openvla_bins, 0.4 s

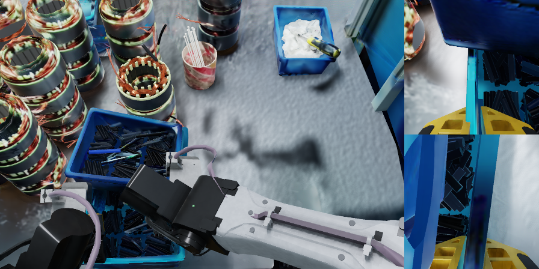R -45 144 644, -17 16 97, 99 3 17, 8. L -206 154 636, 1 -26 96, 100 -3 -2, 5. Camera 715, 0 -50 -86

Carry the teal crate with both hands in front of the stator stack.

127 129 129 128 128 127 0 128 129 129 127 128 129 0
